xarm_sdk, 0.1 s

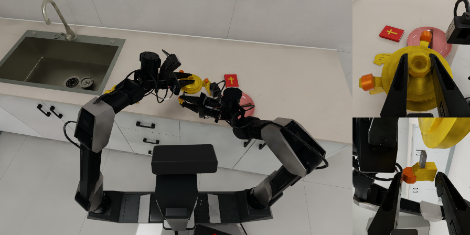R 308 -30 191, 42 90 -9, 5 -12 -99, 38. L 392 -59 218, 30 -91 -28, -95 -32 0, 27. Camera -115 -7 798, 50 1 -87, -2 -100 -2
right.set_servo_cartesian([307.6, -30.5, 190.6, -95.2, -5.3, -24.4])
right.set_gripper_position(301)
left.set_servo_cartesian([392.5, -59.3, 217.8, 179.2, -73.7, -70.7])
left.set_gripper_position(217)

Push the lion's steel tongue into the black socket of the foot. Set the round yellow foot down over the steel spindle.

right.set_servo_cartesian([312.7, -32.7, 188.9, -95.3, -5.3, -24.4])
right.set_gripper_position(0)
left.set_servo_cartesian([392.3, -59.4, 217.8, 179.2, -73.7, -70.7])
left.set_gripper_position(0)
